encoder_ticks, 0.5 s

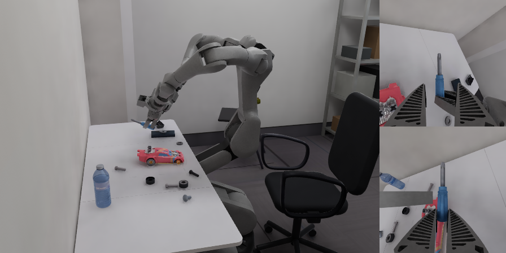R joints 26 -67 -139 -135 130 3 -28, 506 -58 161, 51 46 -73, 15 -88 -45, 24. L joints -30 48 137 -109 -145 16 0, 533 -29 205, 27 -70 -66, -30 -72 63, 71. Camera 485 1786 829, -10 -93 -34, -99 10 0
2345,1281,462,515,3524,2081,1725,24,1702,2590,3612,803,401,2230,2046,71

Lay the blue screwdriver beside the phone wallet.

2352,1283,454,519,3538,2064,1707,14,1695,2591,3612,802,396,2238,2053,74
